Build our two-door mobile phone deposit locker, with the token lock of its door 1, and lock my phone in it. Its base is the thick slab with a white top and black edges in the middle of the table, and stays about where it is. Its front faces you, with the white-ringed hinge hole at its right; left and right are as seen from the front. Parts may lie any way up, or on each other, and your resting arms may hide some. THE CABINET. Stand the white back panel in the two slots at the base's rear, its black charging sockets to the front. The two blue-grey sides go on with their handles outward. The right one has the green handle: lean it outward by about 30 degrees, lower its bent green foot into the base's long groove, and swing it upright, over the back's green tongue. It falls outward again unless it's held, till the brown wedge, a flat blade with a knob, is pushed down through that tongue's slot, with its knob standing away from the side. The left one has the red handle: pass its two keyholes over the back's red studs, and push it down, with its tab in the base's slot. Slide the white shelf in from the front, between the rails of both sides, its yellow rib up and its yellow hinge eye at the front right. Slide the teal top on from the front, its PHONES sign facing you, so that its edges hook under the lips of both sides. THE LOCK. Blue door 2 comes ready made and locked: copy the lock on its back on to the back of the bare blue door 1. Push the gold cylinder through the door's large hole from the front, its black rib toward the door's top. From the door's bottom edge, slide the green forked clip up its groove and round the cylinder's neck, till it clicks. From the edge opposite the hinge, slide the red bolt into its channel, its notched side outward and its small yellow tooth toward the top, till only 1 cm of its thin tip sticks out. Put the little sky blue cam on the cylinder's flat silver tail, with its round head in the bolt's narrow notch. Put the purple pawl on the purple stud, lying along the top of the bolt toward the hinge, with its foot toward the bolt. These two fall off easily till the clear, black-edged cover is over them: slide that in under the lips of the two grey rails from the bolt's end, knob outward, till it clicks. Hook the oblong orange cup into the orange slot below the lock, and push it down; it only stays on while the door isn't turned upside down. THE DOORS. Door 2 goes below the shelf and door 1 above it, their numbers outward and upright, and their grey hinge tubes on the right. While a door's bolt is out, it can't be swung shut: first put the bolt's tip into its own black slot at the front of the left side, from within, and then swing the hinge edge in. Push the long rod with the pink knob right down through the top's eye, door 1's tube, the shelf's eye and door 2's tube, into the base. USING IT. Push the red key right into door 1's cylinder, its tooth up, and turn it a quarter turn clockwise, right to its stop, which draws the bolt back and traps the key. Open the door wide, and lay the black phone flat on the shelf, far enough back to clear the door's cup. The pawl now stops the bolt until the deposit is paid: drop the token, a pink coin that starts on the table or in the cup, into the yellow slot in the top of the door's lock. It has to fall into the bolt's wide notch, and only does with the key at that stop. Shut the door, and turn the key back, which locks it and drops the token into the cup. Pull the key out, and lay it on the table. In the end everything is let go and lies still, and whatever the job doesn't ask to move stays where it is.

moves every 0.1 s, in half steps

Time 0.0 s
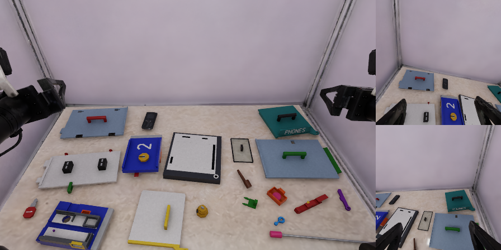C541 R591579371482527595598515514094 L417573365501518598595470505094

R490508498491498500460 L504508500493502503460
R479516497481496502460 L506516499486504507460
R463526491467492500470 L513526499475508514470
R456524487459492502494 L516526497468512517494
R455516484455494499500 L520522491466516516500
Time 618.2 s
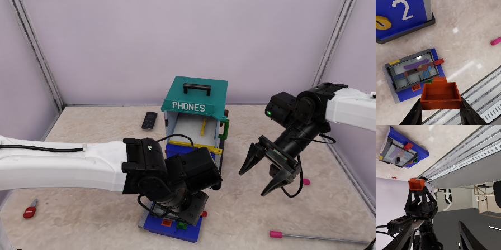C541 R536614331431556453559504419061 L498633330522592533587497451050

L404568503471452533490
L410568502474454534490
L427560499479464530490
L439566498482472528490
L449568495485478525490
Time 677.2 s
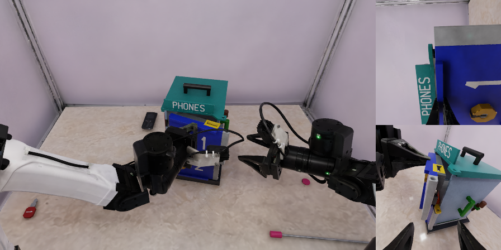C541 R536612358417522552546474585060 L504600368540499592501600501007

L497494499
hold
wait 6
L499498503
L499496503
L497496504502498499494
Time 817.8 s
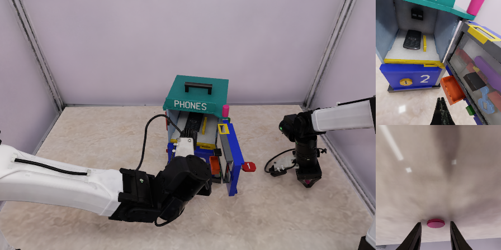C541 R598664371529596497514498599039 L506619352536538585593475472000

hold
R500500500500500500495
R500500500500500500495
R500500500500500500490
R500500500500500500490
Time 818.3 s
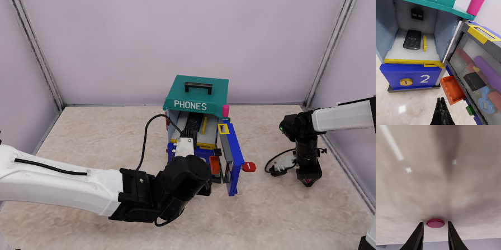C541 R598664371529596497514498599029 L506619352536538585593475472000

R500500500500500500490
R500500500500500500491
R500500500500500500492
R500500500500500500493
R500500500500500500495
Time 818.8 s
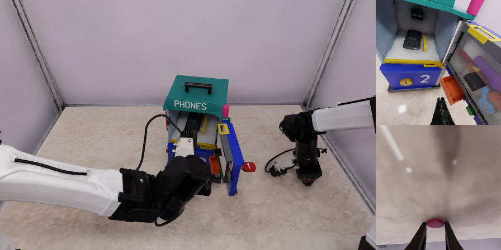C541 R598664371529596497514498599024 L506619352536538585593475472000

R500500500500500500505
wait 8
R499474498
R499448498
R489420494502502510500
R475390494506506522500
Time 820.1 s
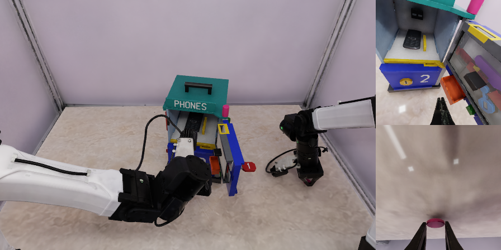C541 R598661370529596495514501599024 L506619352536539585593475472000

R455378493513510536500
R442378485513514547500
R433390474511514552500
R425396471508514556500
R418396472507514558500
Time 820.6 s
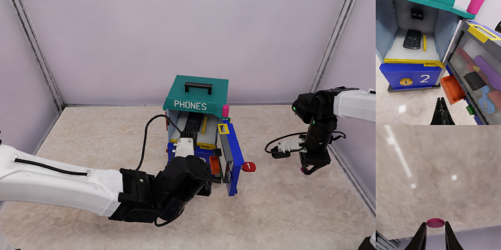C541 R589644367504600500519499598024 L506619352536539585593475472000

R413392475508512560500
R408388474509510562500
R407386471510508564500
R402382471510506564500
R401380472510504564500
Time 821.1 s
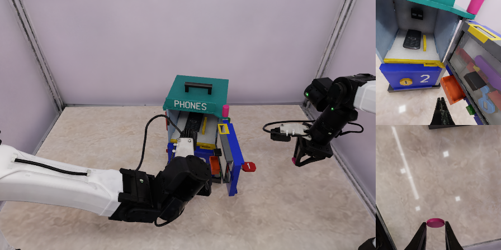C541 R576629363472596505523502597024 L506619352536539585593475472000

R398378471509500566500
R395376470509496566500
R397376469507492567500
R395372470509490566500
R395370470509486566500
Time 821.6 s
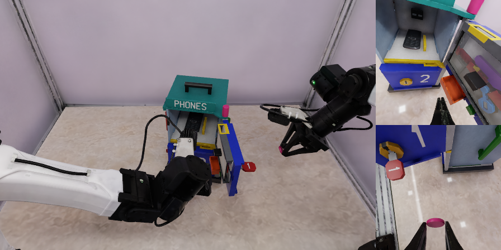C541 R561614358443582506519506598024 L506619352536539585593475472000

R395370470509484566500
R396366476510482568500
R395366483513480569500
R392370491514478568500
R388372497516474568500
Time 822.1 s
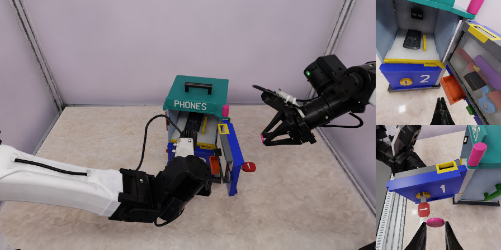C541 R545600355420560500507509599024 L506619352536539585593475472000

R389388512518476562500
R395406525517480554500
R405426533515484546500
R429438527513488536500
R444450522513492532500
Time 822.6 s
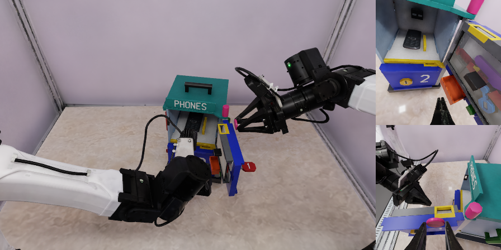C541 R529593359409541496497503600024 L506619352536539585593475472000

R456460519512494525500
R458472515510494522500
R463486511506494517500
R473496504504494514500
R481496498503494512500
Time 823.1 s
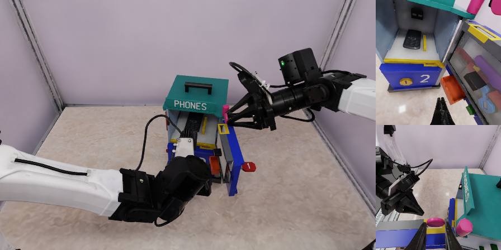C541 R524593363406535498497499600024 L506619352536539585593475472000

R488496493502494510500
R489498492502494510500
R489500492501494511500
R489498490500494509500
R489488490502494508500
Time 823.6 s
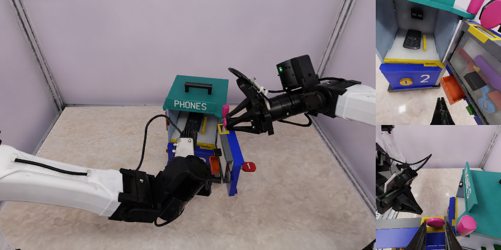C541 R524596364406534498497499600024 L506619352536539585593475472000

R489482492502494510500
R490482489502494508500
R490482489502494508500
R490484489502494508500
R491486491501494506500
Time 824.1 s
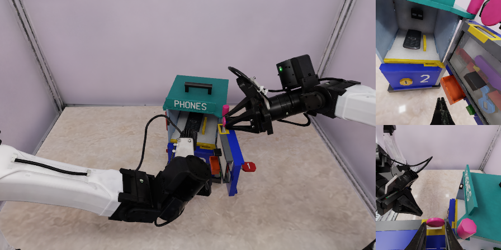C541 R523595363405532497496498600024 L506619352536539585593475472000

R494488492501496506500
R497492495
R499494498
R502496499
R502496499
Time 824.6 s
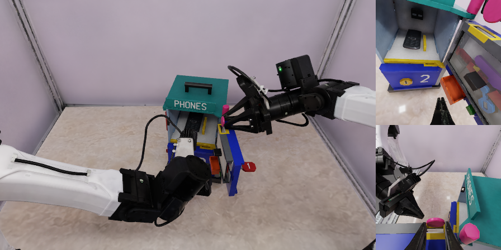C541 R522594363405530495494498600024 L506619352536539585593475472000

hold
hold
hold
R502496499
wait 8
R501506502
R503512501
R503516501
R504520503
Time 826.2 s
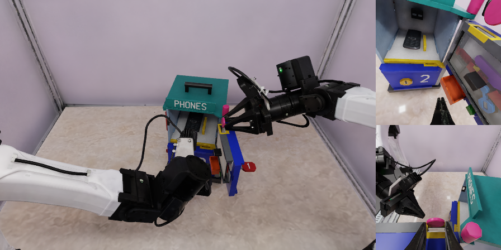C541 R523595362405531495494499600024 L506619352536539585593475472000

R502518504
R501514506
R500510504
R501504506
R501502506
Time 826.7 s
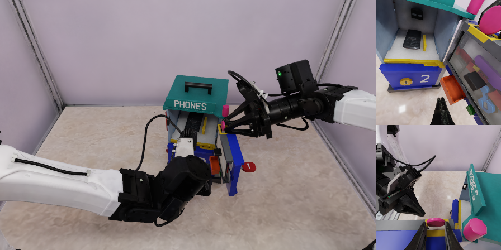C541 R523597362405531495494499600024 L506619352536539585593475472000

R500502504
R500502504
R500504504
R502504504
hold
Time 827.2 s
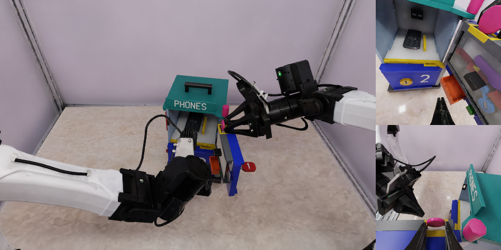C541 R523597362405530495494498600024 L506619352536539585593475472000

hold
hold
R500506500
R499508498
R500508500
